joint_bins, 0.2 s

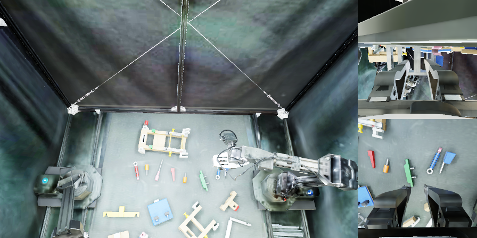R joints -15 -22 33 0 66 70, 68 -189 184, 7 19 -98, 11 -98 -19, 20. L joints -64 47 0 60 95 -142, -253 136 37, 76 -60 -26, 62 78 0, 26. Camera -215 28 1236, 44 -2 -90, 1 -100 3

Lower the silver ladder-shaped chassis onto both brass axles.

128 128 128 128 128 128 86 131 128 130 130 125 127 111
